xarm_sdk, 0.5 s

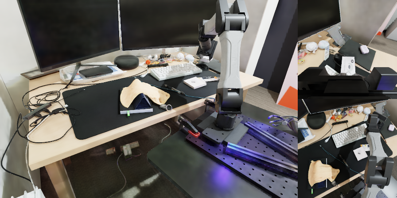R 342 -429 95, 19 -78 -60, -97 -24 0, 45. Camera -163 550 410, 62 -60 -50, -69 -72 1
arm.set_servo_cartesian([342.4, -429.5, 94.9, 179.8, -53.2, -75.7])
arm.set_gripper_position(516)

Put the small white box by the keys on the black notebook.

arm.set_servo_cartesian([337.7, -557.2, 80.4, 179.4, -53.2, -68.3])
arm.set_gripper_position(0)
